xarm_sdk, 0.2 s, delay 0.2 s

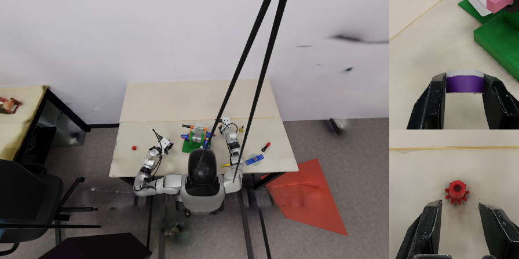R 442 -157 53, 71 4 -70, 5 -100 0, 33. L 300 199 88, 70 -51 -50, -67 -72 -18, 28. Camera -179 24 1119, 49 2 -87, 1 -100 -1
right.set_servo_cartesian([441.6, -156.6, 52.9, -179.8, -45.3, 2.6])
right.set_gripper_position(339)
left.set_servo_cartesian([300.1, 199.4, 87.9, -159.8, -57.6, -60.0])
left.set_gripper_position(294)

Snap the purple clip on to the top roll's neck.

right.set_servo_cartesian([441.6, -156.6, 52.9, -179.9, -45.2, 2.6])
right.set_gripper_position(338)
left.set_servo_cartesian([317.6, 175.8, 128.6, -138.3, -53.3, -93.4])
left.set_gripper_position(0)
